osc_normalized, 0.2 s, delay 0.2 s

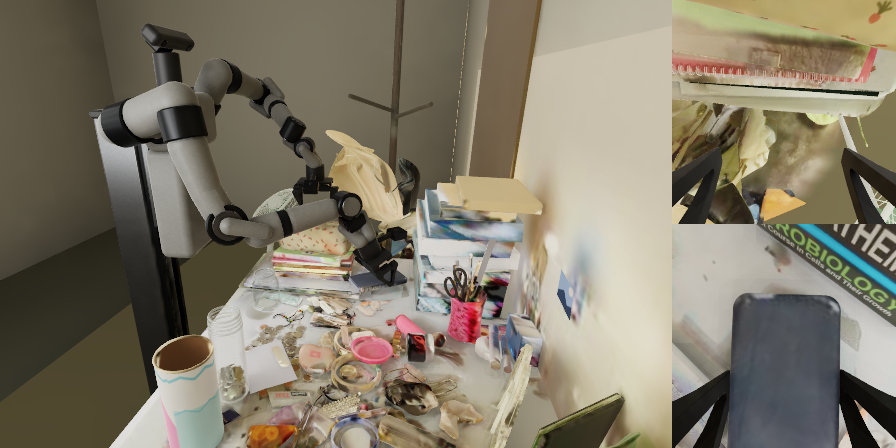R 521 -6 41, 36 29 -89, 55 -83 -5, 73. L 314 179 172, 1 0 -100, -100 0 -1, 89. Camera 485 -963 539, -9 94 -34, 100 10 0

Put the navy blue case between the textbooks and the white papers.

[0.035, 0.077, -0.014, 0.008, -0.051, 0.317, -0.34, 0.000, 0.000, 0.000, 0.000, 0.000, 0.000, -0.98]
